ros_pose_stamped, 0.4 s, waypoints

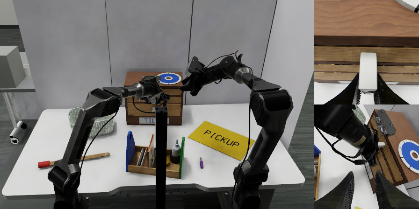R 348 -117 321, 47 67 -57, 88 -32 35, 26. L 490 1 164, 71 -4 -70, -5 -100 0, 14. Camera -657 28 870, 84 -3 -54, -4 -100 0
right_pose: {position: {x: 0.3478, y: -0.1174, z: 0.3209}, orientation: {x: -0.680, y: -0.569, z: -0.446, w: 0.118}}
right_gripper: {position: 0.0263}
left_pose: {position: {x: 0.4904, y: 0.0008, z: 0.1640}, orientation: {x: 0.923, y: -0.023, z: 0.384, w: 0.010}}
left_gripper: {position: 0.0141}

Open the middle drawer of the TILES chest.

right_pose: {position: {x: 0.3477, y: -0.1174, z: 0.3208}, orientation: {x: -0.681, y: -0.569, z: -0.446, w: 0.117}}
right_gripper: {position: 0.0252}
left_pose: {position: {x: 0.4636, y: -0.0002, z: 0.1578}, orientation: {x: 0.923, y: -0.027, z: 0.385, w: 0.013}}
left_gripper: {position: 0.0072}
